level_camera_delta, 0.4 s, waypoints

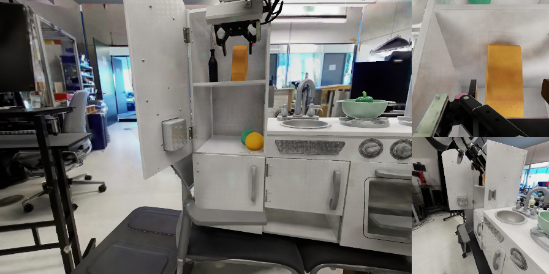R 108 -114 698, 17 75 64, -97 0 25, 78. Camera 130, -1 23 97, 100 4 0

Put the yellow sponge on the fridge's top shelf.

R478490407500501500501
